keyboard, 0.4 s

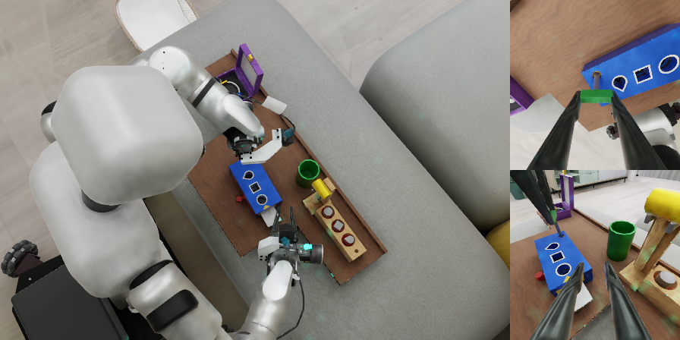R 65 1007 225, 7 24 97, 100 0 -7, 23. L -7 1008 360, 9 100 2, 6 1 -100, 32. Camera 1145, 0 95 30, 100 0 0

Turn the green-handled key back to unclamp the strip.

R> x1 L> q3 x11
